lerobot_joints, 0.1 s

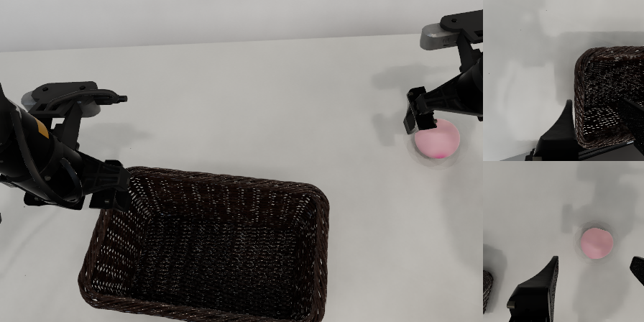R joints 3 97 -60 5 45 -12, 350 -273 111, 22 7 -97, 18 -98 -3, 100. L joints -20 78 -50 -7 57 -8, 231 184 143, 8 -18 -98, -16 -97 17, 58. Camera 11 -4 592, 51 3 -86, -2 -100 -5
{"right_j1.pos": 3.2, "right_j2.pos": 96.7, "right_j3.pos": -59.7, "right_j4.pos": 5.1, "right_j5.pos": 44.7, "right_j6.pos": -12.1, "right_grip.pos": 100, "left_j1.pos": -19.9, "left_j2.pos": 78.5, "left_j3.pos": -49.9, "left_j4.pos": -7.2, "left_j5.pos": 56.6, "left_j6.pos": -7.5, "left_grip.pos": 58}

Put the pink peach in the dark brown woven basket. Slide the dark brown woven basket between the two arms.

{"right_j1.pos": 1.9, "right_j2.pos": 98.0, "right_j3.pos": -59.7, "right_j4.pos": 4.3, "right_j5.pos": 43.4, "right_j6.pos": -12.6, "right_grip.pos": 100, "left_j1.pos": -19.2, "left_j2.pos": 76.5, "left_j3.pos": -48.0, "left_j4.pos": -7.2, "left_j5.pos": 56.5, "left_j6.pos": -7.9, "left_grip.pos": 58}
